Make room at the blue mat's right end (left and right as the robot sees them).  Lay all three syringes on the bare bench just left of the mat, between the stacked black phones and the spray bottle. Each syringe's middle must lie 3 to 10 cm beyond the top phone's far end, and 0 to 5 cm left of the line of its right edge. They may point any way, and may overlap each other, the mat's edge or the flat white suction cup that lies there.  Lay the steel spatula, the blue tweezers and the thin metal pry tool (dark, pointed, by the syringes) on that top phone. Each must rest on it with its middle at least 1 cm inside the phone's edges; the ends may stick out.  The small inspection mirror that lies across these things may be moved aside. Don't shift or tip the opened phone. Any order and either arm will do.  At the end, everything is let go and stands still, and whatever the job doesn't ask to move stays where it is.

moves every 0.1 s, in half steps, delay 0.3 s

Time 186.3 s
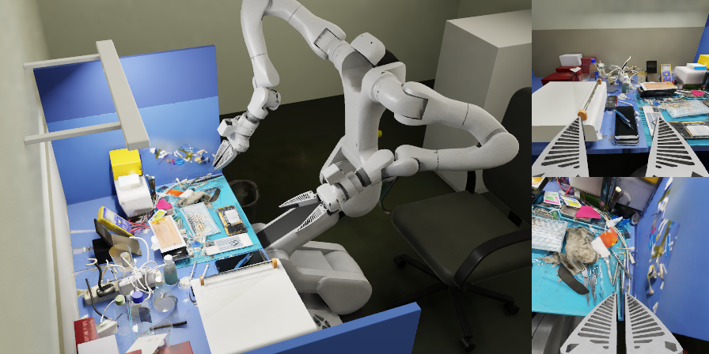C535 R451794693445583497456474586011e490658750 L517770581414539468466501594119e671710594

R502522505e493504485
R503520503e493502485
R501518503501498498500
R502518505
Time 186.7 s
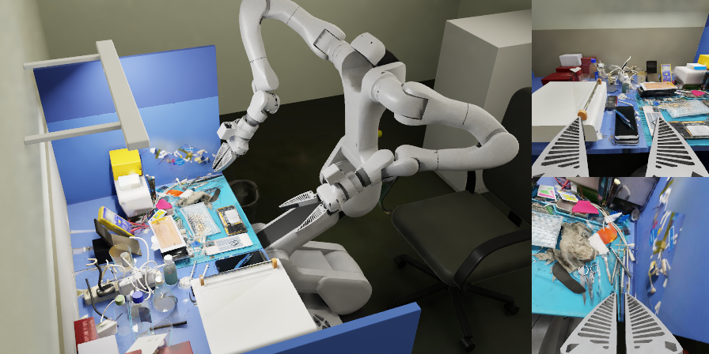C535 R450798694445583497456474586011e488660750 L517770581414539468466501594119e671710594

R503518503
R504514501
R502512501
R502512501
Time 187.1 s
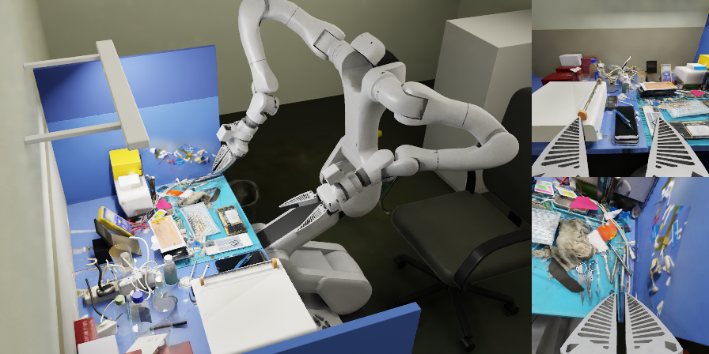C535 R450801695445583497456474586011e488661748 L517770581414539468466501594119e671710594

R504512501
R504512501
R502512501
R502510501
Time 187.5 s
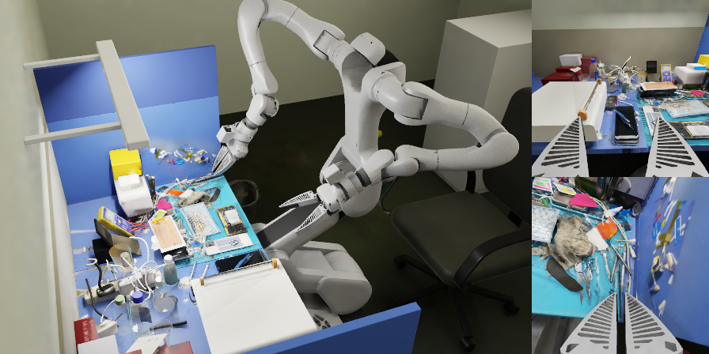C535 R450802695445583497456474586011e487662748 L517770581414539468466501594119e671710594

R502510501
R502510501
R504510500
R504510500
